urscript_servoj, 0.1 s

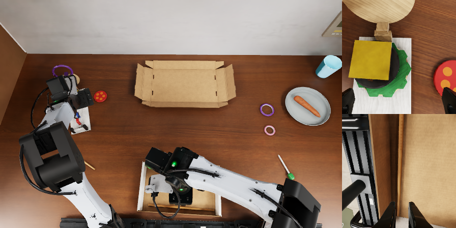R joints 63 103 79 -72 -13 -25, 103 36 113, -25 1 -97, 97 -4 -25, 14. L joints 25 120 79 -11 3 5, 484 460 61, 59 20 -79, 32 -95 0, 83. Camera 42 55 868, 42 2 -91, 2 -100 -1
servoj([1.1012, 1.8029, 1.3790, -1.2609, -0.2260, -0.4447]) # right
rq_move(218) # right
servoj([0.4429, 2.0903, 1.3830, -0.1887, 0.0538, 0.0877]) # left
rq_move(32) # left

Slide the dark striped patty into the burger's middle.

rq_move(220) # right
servoj([0.4833, 2.0903, 1.4158, -0.1890, 0.1044, 0.1454]) # left
rq_move(28) # left
